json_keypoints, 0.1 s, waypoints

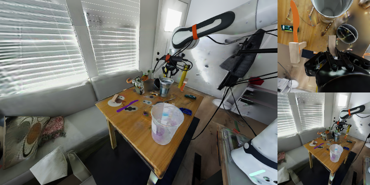R 566 -201 84, 0 13 -99, 99 11 1, 25. Camera 392 505 371, 47 -70 -54, -83 -56 1
{"arm": {"points": [566.2, -216.7, 203.3, 543.7, -203.8, 84.0, 588.3, -199.0, 84.6]}}

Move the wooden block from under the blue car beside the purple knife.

{"arm": {"points": [562.9, -205.3, 280.0, 551.1, -189.4, 161.2, 571.3, -187.4, 161.2]}}
